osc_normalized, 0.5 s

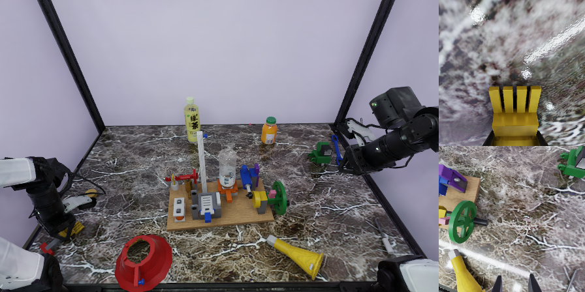R 237 -331 223, 42 21 -88, 28 -96 -10, 22. L 171 468 20, -13 8 -99, -58 -81 1, 34. Camera -171 -6 653, 76 1 -65, 0 -100 -1

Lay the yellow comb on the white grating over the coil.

[0.000, 0.000, 0.000, 0.000, 0.000, 0.000, 0.57, 0.182, -0.255, 0.118, 0.002, -0.003, 0.047, 0.55]
